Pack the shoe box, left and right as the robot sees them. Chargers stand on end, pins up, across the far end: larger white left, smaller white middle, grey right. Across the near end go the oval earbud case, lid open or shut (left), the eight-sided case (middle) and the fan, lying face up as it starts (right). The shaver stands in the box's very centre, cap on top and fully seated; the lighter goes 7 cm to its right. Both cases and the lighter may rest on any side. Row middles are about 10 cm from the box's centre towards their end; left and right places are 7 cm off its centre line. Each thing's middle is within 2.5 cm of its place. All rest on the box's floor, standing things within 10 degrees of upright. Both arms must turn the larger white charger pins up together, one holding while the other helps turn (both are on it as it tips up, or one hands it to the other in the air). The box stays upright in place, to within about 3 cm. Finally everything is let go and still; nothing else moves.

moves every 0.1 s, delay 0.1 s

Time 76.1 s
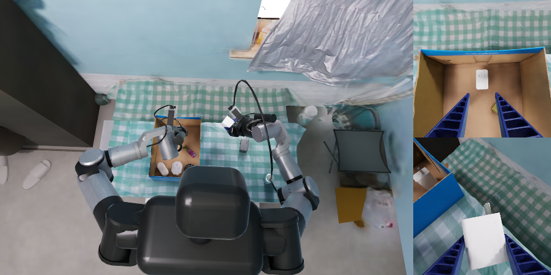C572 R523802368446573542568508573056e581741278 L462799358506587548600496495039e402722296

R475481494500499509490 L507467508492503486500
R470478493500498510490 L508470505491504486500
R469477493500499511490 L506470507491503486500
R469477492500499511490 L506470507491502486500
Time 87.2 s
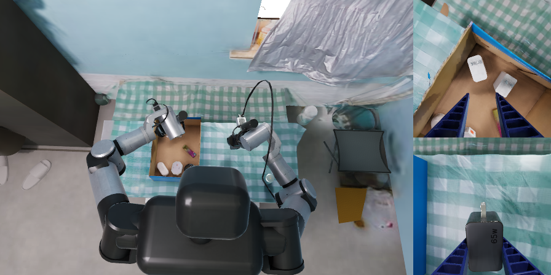C572 R530811346475593526597523512041e579743275 L450803360483595527586502550040e413721304

R474477499509488510490 L515473492495515492500e488493497
R473477498510488510490e502505487 L515474491495514492506
R473477498511488510490e501506487 L514475491495514492506
R471477497511489510490 L516473492497515491507
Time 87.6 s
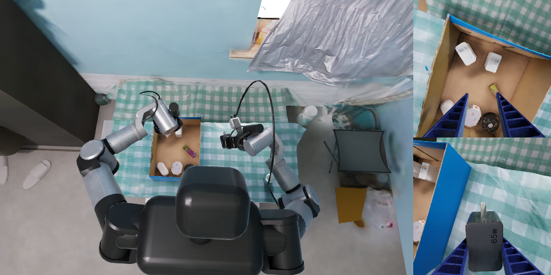C572 R518801345454583533587534536041e582745270 L457791355501598519596494527045e407716303

R472477498511489510490 L515473492497515491500
R473477498512489509490 L515474492498515491506
R474477498513490509490 L514474492499515491505
R473477497513491509490 L515474491499515491507
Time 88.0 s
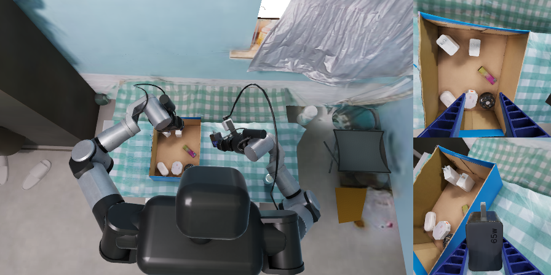C572 R506791344438569538574536556041e582746265 L463780351518598513598482505053e403712302

R473478497513491509490 L515474491499514491505
R471477496514491509490 L515473492500514490506
R472477497514492509490 L514473492500514490500e496501497
R471477496514492509490 L514474491501514490505e497503497
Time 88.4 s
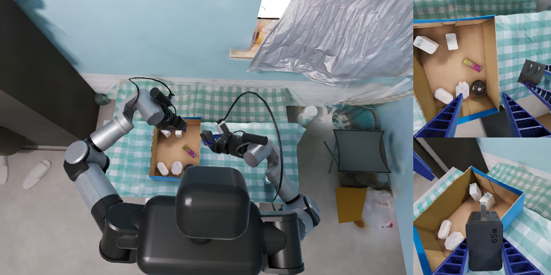C572 R495782343426553541562531572041e582748261 L469769347533594506594468484061e400710301

R471477496514493509490 L516475490501514489500
R471477496515494509490 L514475490502514489500
R472477496515494509490 L513475491502513489500
R484487497508497505490 L507486495501507494500
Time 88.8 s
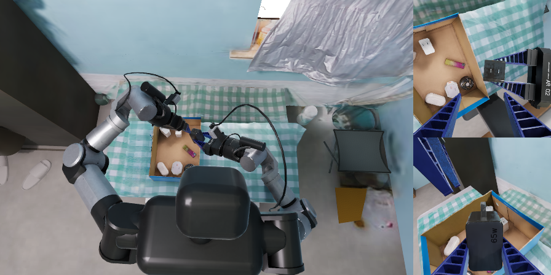C572 R483773342416533543551520584041e579750259 L476759343549587499582454465064e399710301

R496497500 L501496499
hold
R499498500
R499498500
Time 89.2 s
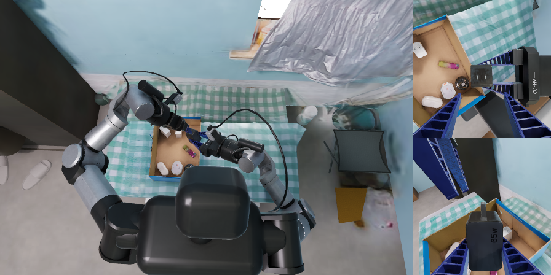C572 R482772342416532543551520584041e579751258 L476758342550587498581453464064e400710301

R499498500
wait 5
L508513500
L515526500
L517528497
L513523499
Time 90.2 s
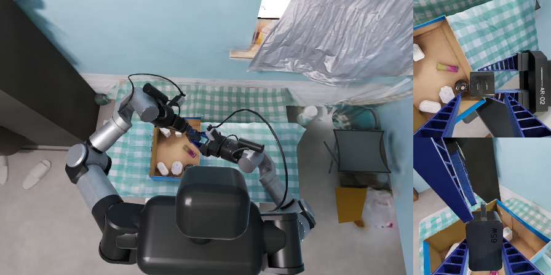C572 R482772342416532543551520584041e579751258 L480765343549587499581454464064e402713301

L510517499
L508515498
L505508499500501499460
L503503499500501499460
